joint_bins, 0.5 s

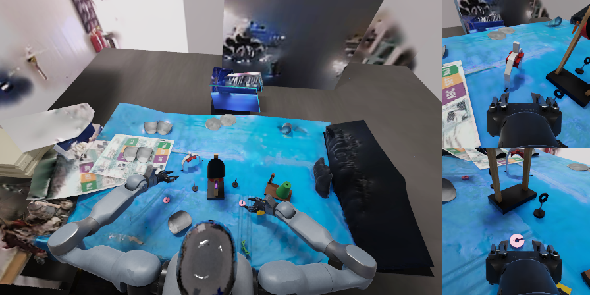R joints -13 18 -47 105 54 -16 -18, 460 -184 40, 41 58 -70, 82 -57 0, 57. L joints 7 -17 40 -94 -73 25 13, 587 280 117, 61 -45 -65, -55 -83 7, 55. Camera -56 -20 1242, 62 1 -79, 6 -100 3

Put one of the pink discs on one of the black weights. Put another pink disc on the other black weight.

111 125 131 158 162 119 199 143 139 146 128 95 100 140 81 138
